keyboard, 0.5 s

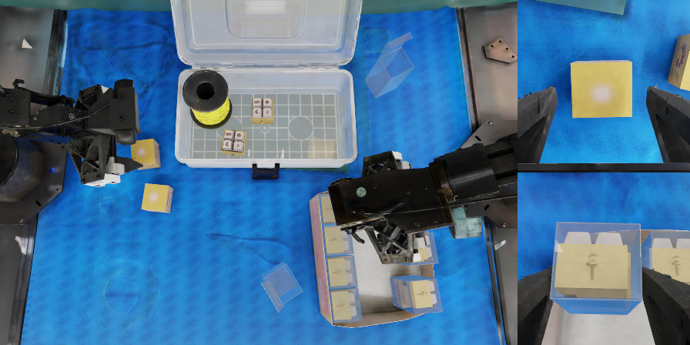R 237 556 60, 66 75 6, 10 -1 -99, 51. L -217 604 172, 39 92 5, 12 0 -99, 56. Camera 678, 0 98 20, 100 0 0

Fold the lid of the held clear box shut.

R> f1 x11 L> x1
